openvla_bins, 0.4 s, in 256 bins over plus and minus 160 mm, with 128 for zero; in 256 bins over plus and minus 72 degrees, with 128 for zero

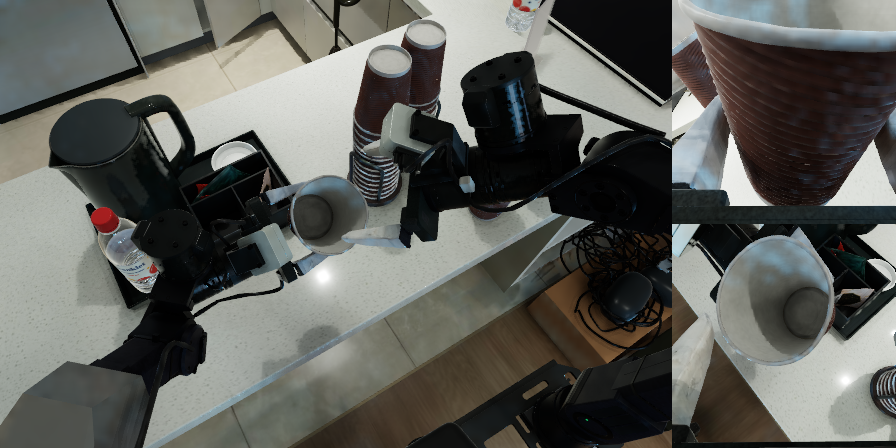R 29 -35 494, -84 11 53, 16 -89 43, 98. L -24 -8 561, 86 -44 25, 43 90 9, 75. Camera 736, 0 -50 -87

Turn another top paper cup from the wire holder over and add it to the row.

128 129 127 130 128 128 255 128 128 129 90 147 117 189
